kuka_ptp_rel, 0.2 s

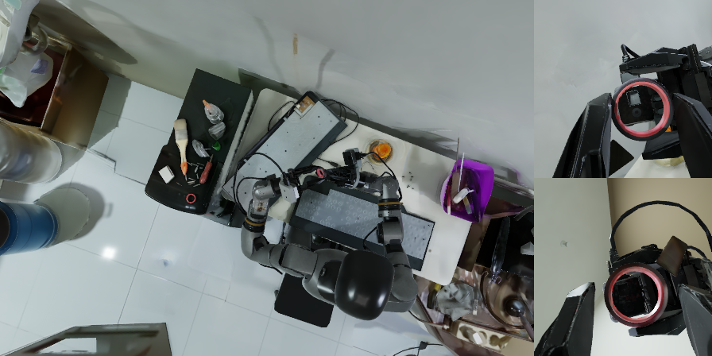R joints -64 6 6 53 94 77 32, 252 150 239, -20 89 41, -9 40 -91, 48. L joints 5 40 33 -27 -41 0 -61, 242 162 246, 58 -79 19, -67 -60 -45, 33. Camera 75 248 1243, 10 5 -99, 35 -94 -1

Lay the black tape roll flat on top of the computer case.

R: PTP_REL {A1 0.56, A2 -2.96, A3 1.73, A4 0.29, A5 -2.04, A6 1.45, A7 5.24}
R: GRIP(48.8)
L: PTP_REL {A1 3.40, A2 1.54, A3 5.59, A4 0.02, A5 -4.04, A6 1.69, A7 -1.72}
L: GRIP(0.0)
